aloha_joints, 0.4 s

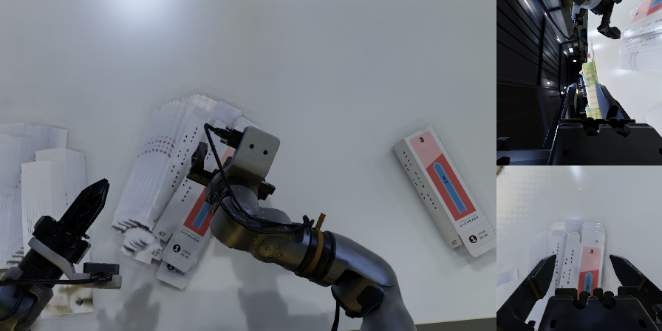R joints -54 -6 46 -3 96 0 -90, 333 36 57, 65 7 -76, -35 -86 -37, 82. L joints 3 40 40 -19 24 -51 -40, 268 191 176, 82 -57 -3, 7 15 -99, 27. Camera 102 13 916, 25 -1 -97, -3 -100 0
[0.045, 0.692, 0.696, -0.340, 0.425, -0.897, -0.700, 0.33, -0.944, -0.111, 0.808, -0.048, 1.679, -0.007, -1.570, 1.00]

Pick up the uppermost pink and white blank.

[0.045, 0.692, 0.696, -0.340, 0.425, -0.896, -0.699, 0.32, -0.910, -0.052, 0.851, 0.001, 1.576, -0.096, -1.564, 1.00]
